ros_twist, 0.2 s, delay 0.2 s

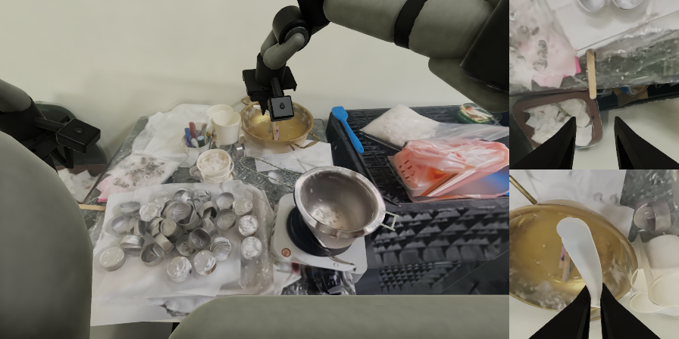R 577 35 126, 22 6 -97, -22 98 1, 8. L 381 411 123, 0 0 -100, -99 16 0, 32. Base. Camera 64 61 450, 70 0 -72, 0 -100 0

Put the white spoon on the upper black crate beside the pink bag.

right_twist: {linear: {x: -0.034, y: -0.015, z: -0.016}, angular: {x: -0.03, y: -0.03, z: -0.24}}
right_gripper: {position: 0.001}
left_twist: {linear: {x: 0.000, y: 0.000, z: 0.000}, angular: {x: 0.00, y: 0.00, z: 0.00}}
left_gripper: {position: 0.032}
cmd_vel: {linear: {x: 0.000, y: 0.000}, angular: {z: 0.00}}
